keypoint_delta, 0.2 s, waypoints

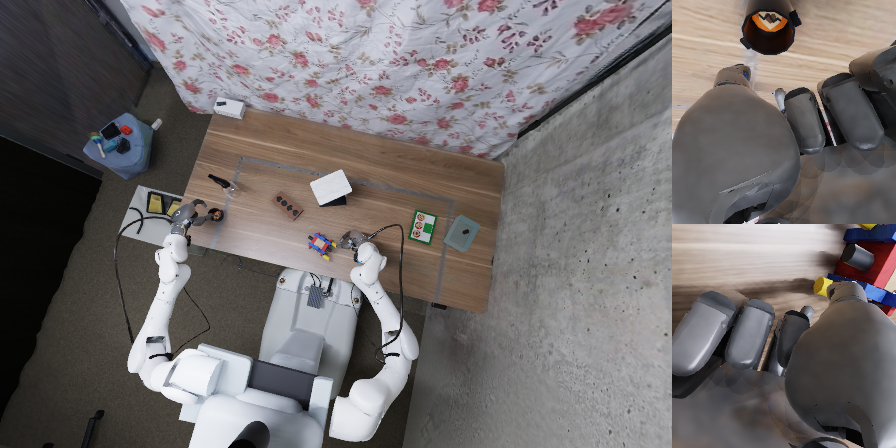R 16 1255 165, -66 71 -23, -48 -64 -59, 25, tips -26 -153 234, -25 -186 233, 0 -139 141, 17 -145 132, 34 -150 121. L -550 1191 298, 28 94 19, -64 3 77, 36, tips -43 146 235, -42 192 234, -8 139 139, 10 147 132, 30 150 125. Camera 1305, 0 98 20, 100 0 0

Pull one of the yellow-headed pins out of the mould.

R482520493498497495502503501 L500499501497501503502500496t501501500i501498500m500500500
